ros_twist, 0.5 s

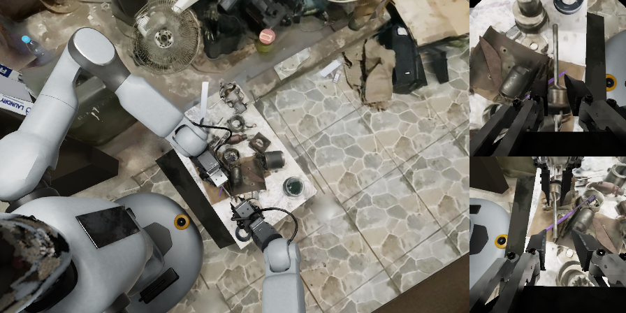R 367 -101 165, 1 71 -71, 100 1 2, 33. L 365 -14 119, 0 -45 -89, -100 0 0, 24. Camera 306 -146 1288, 14 15 -98, 79 -62 2

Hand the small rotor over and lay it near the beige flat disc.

right_twist: {linear: {x: -0.004, y: 0.092, z: -0.067}, angular: {x: 0.00, y: 0.00, z: 0.00}}
right_gripper: {position: 0.034}
left_twist: {linear: {x: -0.001, y: 0.000, z: 0.000}, angular: {x: 0.00, y: 0.00, z: 0.00}}
left_gripper: {position: 0.000}
